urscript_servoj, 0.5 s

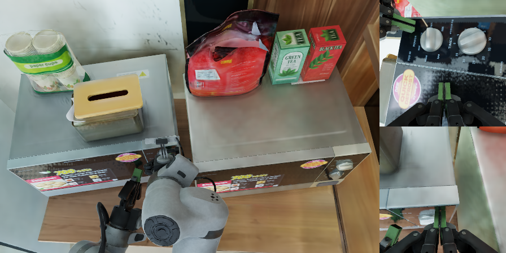R joints 44 33 11 -92 -65 164 70, 488 456 264, 59 47 -66, 63 -78 1, 0. L joints 127 59 -51 -148 -105 110 -68, 414 536 171, 92 22 32, 31 5 -95, 0. Camera 236 157 1122, 37 31 -88, 55 -83 -6
servoj([0.7731, 0.5709, 0.1858, -1.6076, -1.1283, 2.8540, 1.2225]) # right
rq_move(255) # right
servoj([2.2116, 1.0352, -0.8917, -2.5798, -1.8261, 1.9182, -1.1852]) # left
rq_move(255) # left

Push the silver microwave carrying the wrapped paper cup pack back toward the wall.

servoj([0.7673, 0.6613, 0.1818, -1.4792, -1.1273, 2.8590, 1.2065]) # right
rq_move(254) # right
servoj([2.1874, 1.0623, -0.9363, -2.5163, -1.8651, 1.9244, -1.1860]) # left
rq_move(254) # left
